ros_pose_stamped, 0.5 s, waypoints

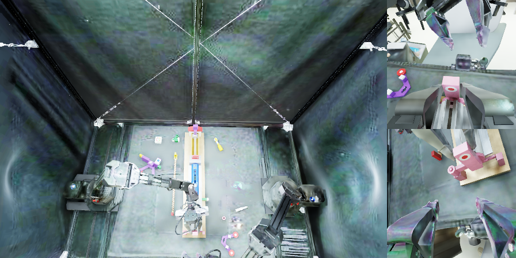R -279 0 134, 70 33 -64, -9 -84 -53, 48. L -183 -13 111, -85 -15 -51, -13 99 -8, 24. Camera -208 17 1216, 45 -1 -89, 2 -100 2
right_pose: {position: {x: -0.2793, y: -0.0003, z: 0.1340}, orientation: {x: -0.893, y: 0.143, z: -0.351, w: 0.241}}
right_gripper: {position: 0.0481}
left_pose: {position: {x: -0.1827, y: -0.0128, z: 0.1113}, orientation: {x: 0.038, y: -0.868, z: 0.065, w: 0.491}}
left_gripper: {position: 0.0245}

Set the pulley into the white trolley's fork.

right_pose: {position: {x: -0.2793, y: -0.0003, z: 0.1340}, orientation: {x: -0.894, y: 0.143, z: -0.351, w: 0.241}}
right_gripper: {position: 0.0484}
left_pose: {position: {x: -0.1772, y: -0.0106, z: 0.1121}, orientation: {x: 0.040, y: -0.866, z: 0.067, w: 0.494}}
left_gripper: {position: 0.0433}
